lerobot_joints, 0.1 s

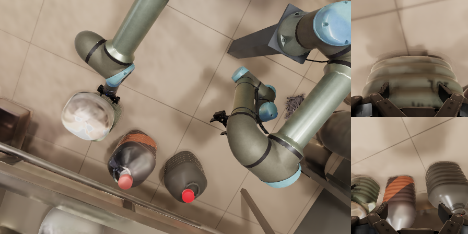R joints 256 -6 127 -255 -99 9, -479 -282 458, -62 30 -72, -43 -90 0, 88. L joints 254 29 56 -212 -88 -3, -656 340 116, -58 11 -81, -20 -98 1, 87. Camera -314 85 1531, -18 -14 -97, 43 -90 5
{"right_j1.pos": 255.7, "right_j2.pos": -6.2, "right_j3.pos": 127.4, "right_j4.pos": -254.7, "right_j5.pos": -98.6, "right_j6.pos": 9.1, "right_grip.pos": 100, "left_j1.pos": 254.0, "left_j2.pos": 29.2, "left_j3.pos": 55.9, "left_j4.pos": -211.5, "left_j5.pos": -87.8, "left_j6.pos": -2.8, "left_grip.pos": 99}

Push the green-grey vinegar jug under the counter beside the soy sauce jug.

{"right_j1.pos": 255.7, "right_j2.pos": -6.2, "right_j3.pos": 127.4, "right_j4.pos": -254.7, "right_j5.pos": -98.6, "right_j6.pos": 9.1, "right_grip.pos": 100, "left_j1.pos": 254.1, "left_j2.pos": 28.6, "left_j3.pos": 55.1, "left_j4.pos": -211.1, "left_j5.pos": -87.8, "left_j6.pos": -2.8, "left_grip.pos": 99}
